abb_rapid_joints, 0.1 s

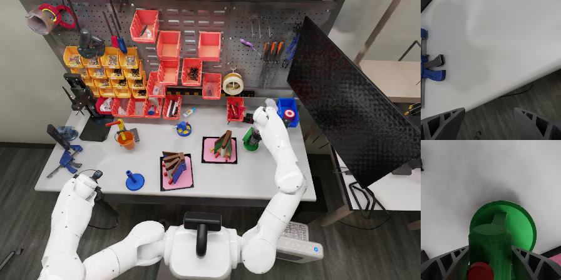R joints 29 -62 -37 -53 -136 -48 -67, 609 -249 127, 24 -3 -97, -81 54 -22, 34. L joints 49 57 -37 -123 -62 36 -30, 254 574 159, 38 37 -85, -38 -77 -51, 41. Camera -113 -34 1198, 54 3 -84, 7 -100 1
T_ROB_R: MoveAbsJ [28.7,-61.9,-36.7,-53.5,-136.2,-47.6,-66.9], vmax, fine, tool0;
T_ROB_R: g_MoveTo 33.9;
T_ROB_L: MoveAbsJ [48.5,56.8,-36.6,-123.0,-61.5,35.9,-29.7], vmax, fine, tool0;
T_ROB_L: g_MoveTo 41.2;

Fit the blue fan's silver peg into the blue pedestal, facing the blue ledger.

T_ROB_R: MoveAbsJ [33.2,-46.5,-31.2,-70.5,-126.0,-51.7,-51.1], vmax, fine, tool0;
T_ROB_R: g_MoveTo 0.0;
T_ROB_L: MoveAbsJ [55.8,47.1,-48.6,-116.4,-66.7,43.5,-29.7], vmax, fine, tool0;
T_ROB_L: g_MoveTo 41.8;
